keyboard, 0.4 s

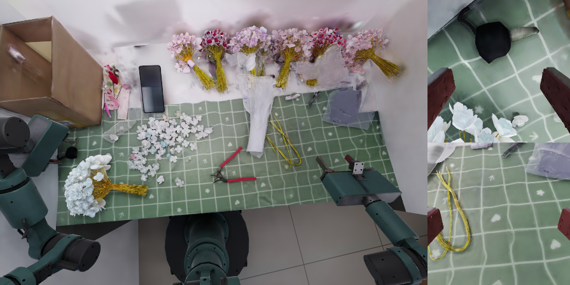R 394 552 59, -6 65 75, 100 3 5, 86. L -446 583 85, -13 99 5, 42 1 91, 62. Camera 661, 4 98 20, 100 -4 0

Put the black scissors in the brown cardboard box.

L> a3 f51 e2 l2
